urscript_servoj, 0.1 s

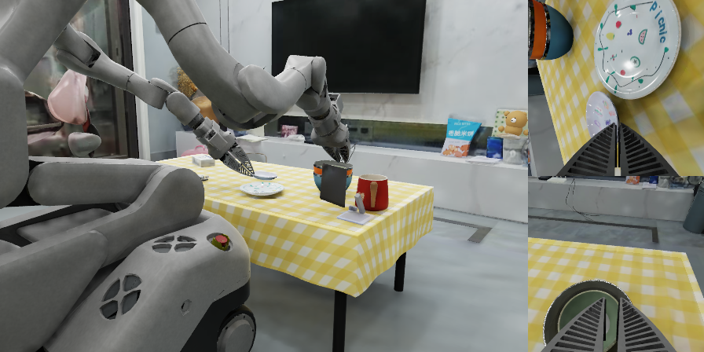R joints -40 -29 -8 -105 39 -58 -10, 674 -243 115, 76 13 -64, 17 -99 0, 16. L joints -3 55 93 -108 22 23 -20, 584 56 43, 57 -41 -71, -58 41 -70, 3. Camera -444 -872 338, 75 63 -22, 65 -76 0
servoj([-0.7001, -0.5107, -0.1392, -1.8373, 0.6843, -1.0210, -0.1792]) # right
rq_move(222) # right
servoj([-0.0551, 0.9521, 1.6200, -1.8859, 0.3829, 0.4007, -0.3468]) # left
rq_move(250) # left

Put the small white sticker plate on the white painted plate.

servoj([-0.7037, -0.6799, -0.1413, -1.9332, 0.6819, -1.0559, -0.0464]) # right
rq_move(198) # right
servoj([-0.0584, 1.0415, 1.6282, -1.9725, 0.4236, 0.3225, -0.2865]) # left
rq_move(255) # left
